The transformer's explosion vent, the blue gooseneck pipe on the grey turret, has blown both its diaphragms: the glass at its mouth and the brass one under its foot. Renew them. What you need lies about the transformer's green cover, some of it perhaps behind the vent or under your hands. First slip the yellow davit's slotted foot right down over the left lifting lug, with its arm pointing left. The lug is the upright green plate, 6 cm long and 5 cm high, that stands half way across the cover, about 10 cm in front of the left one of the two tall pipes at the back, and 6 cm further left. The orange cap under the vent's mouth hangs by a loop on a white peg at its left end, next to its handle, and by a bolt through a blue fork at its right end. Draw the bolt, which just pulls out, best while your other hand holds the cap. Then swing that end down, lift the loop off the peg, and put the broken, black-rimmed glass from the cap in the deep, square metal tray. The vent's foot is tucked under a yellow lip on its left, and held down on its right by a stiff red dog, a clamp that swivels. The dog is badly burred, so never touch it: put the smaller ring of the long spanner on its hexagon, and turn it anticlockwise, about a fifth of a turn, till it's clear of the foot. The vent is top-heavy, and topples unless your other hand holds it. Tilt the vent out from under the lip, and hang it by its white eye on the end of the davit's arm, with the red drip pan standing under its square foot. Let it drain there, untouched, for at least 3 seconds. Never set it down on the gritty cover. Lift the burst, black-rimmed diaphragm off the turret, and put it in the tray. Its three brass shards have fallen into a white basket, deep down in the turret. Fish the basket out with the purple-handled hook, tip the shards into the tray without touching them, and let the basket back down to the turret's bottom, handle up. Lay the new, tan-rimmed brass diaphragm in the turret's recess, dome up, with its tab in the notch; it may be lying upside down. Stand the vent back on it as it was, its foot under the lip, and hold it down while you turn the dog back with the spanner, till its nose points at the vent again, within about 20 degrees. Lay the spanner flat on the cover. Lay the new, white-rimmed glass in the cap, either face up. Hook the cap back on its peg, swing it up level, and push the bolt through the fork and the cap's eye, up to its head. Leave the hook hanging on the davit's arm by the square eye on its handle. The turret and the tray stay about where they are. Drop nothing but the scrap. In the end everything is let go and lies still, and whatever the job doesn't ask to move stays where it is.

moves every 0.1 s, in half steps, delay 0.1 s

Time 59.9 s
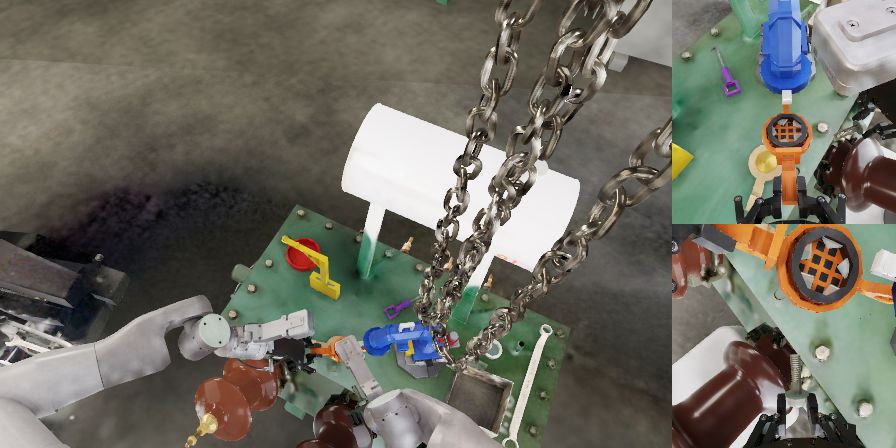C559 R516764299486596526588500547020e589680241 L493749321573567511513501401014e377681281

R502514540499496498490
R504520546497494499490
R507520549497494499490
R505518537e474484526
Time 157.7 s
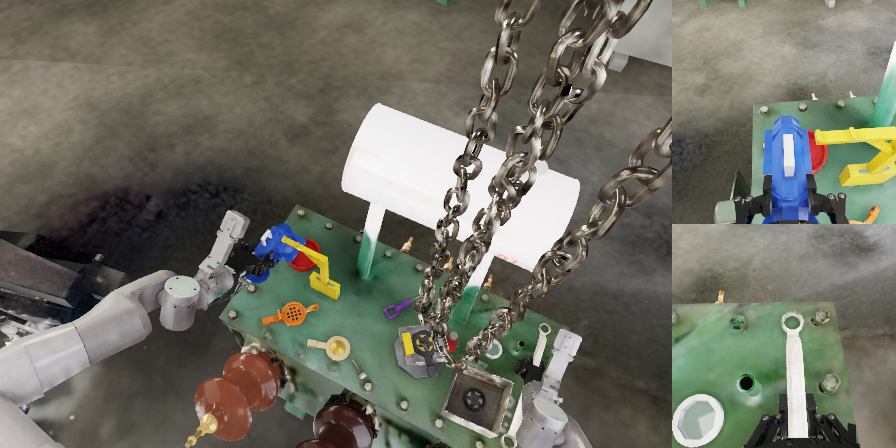C559 R614772324535570562588498453016e600697209 L462738376543556571585500448032e376673282

L513510505501496502490
L508508503
L508510503498498501490
L506510504498496501490
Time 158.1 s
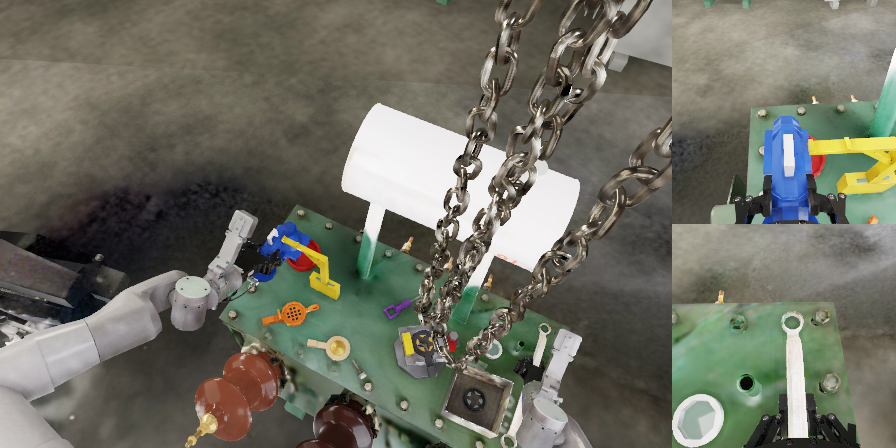C559 R614772324535570562588498453016e600697209 L465739377542555572587500450032e378674284

L506508504
L506506504
L500506504
L496504502
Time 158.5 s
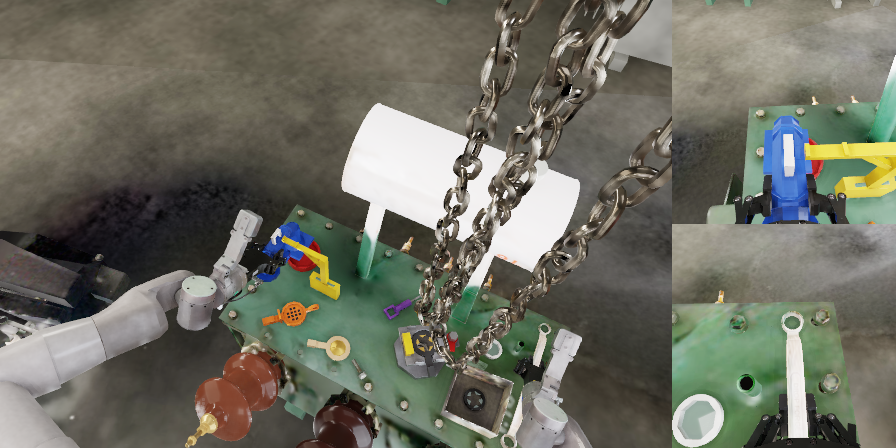C559 R614772324535570562588498453016e600697209 L467740377541556572587500451032e380675286

L496504500
L496504500
L496504502
L496504502
L496502500
L496502500
L496504500
L494504502
L494504502
L494502502
L496502500
L496504500
R500500500500502500520 L510504498501498502490
R499500498500502500520 L522504495
R499500498500500500517 L531504487
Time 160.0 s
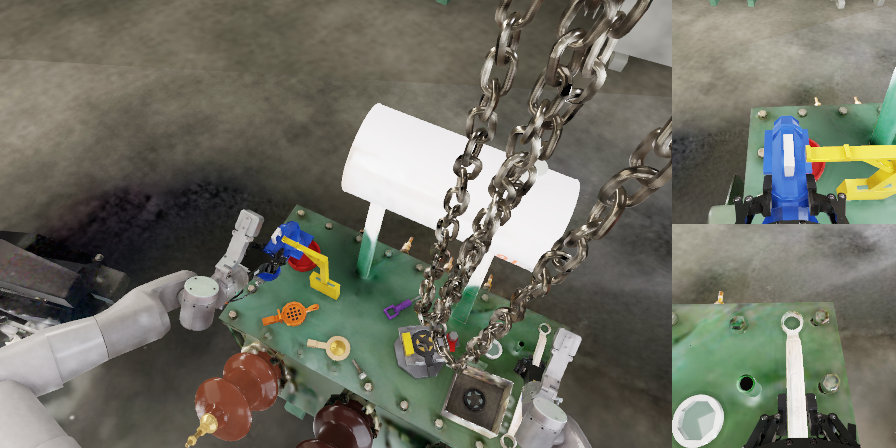C559 R614772324535570562588498453025e600697209 L468740377540556573588500452032e380675287

L529504486
R491474489 L521506487
R478448479500498500500 L515510489
R478440479499496498500 L508510494
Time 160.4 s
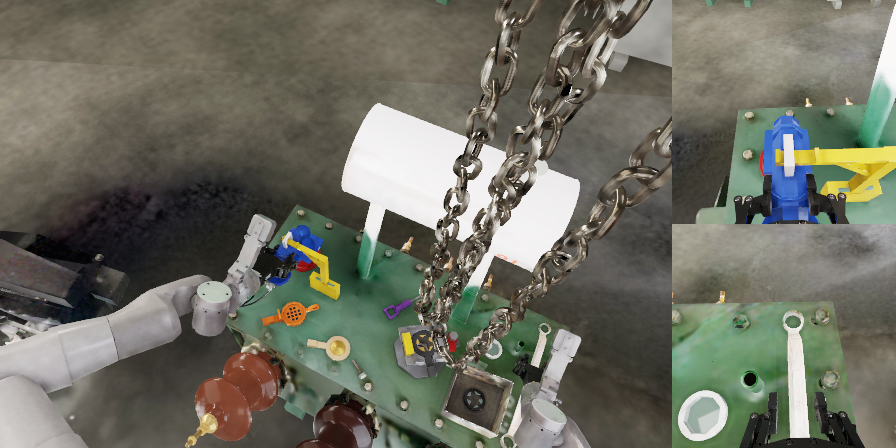C559 R612769322535570562588498453035e601696208 L474740375540555573588500452032e383677289

R465452482497492497500 L504514494
R446460485496488495500 L500518496
R442466490495486493500 L498518496
R441468488495484493500 L496512500
